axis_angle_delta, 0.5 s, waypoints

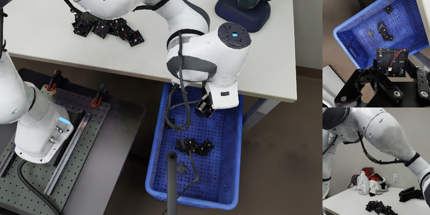R 183 -537 109, -3 -3 -100, 93 -38 -2, 63. Camera -152 -481 831, 37 12 -92, 30 -95 0

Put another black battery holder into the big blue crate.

position: 0.4 1.0 0.4; rotation: 0.73 -0.68 0.12 2.2; gripper: 2.3
